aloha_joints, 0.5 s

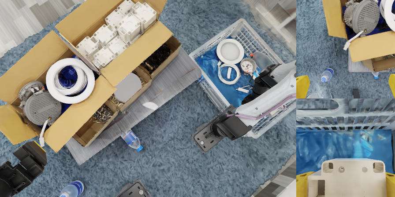R joints -84 131 43 -7 30 98, -58 -478 113, -51 3 -86, 2 100 2, 74. L joints 12 77 99 -84 5 12, 276 275 560, 47 1 -88, -1 -100 -2, 94. Camera 148 -3 996, 15 -11 -98, -61 -79 0
[0.214, 1.350, 1.720, -1.460, 0.086, 0.201, 1.00, -1.463, 2.280, 0.744, -0.128, 0.530, 1.717, 0.78]

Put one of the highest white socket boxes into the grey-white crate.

[0.214, 1.350, 1.720, -1.460, 0.086, 0.201, 1.00, -1.468, 2.485, 0.766, 0.061, 0.565, 1.728, 0.35]
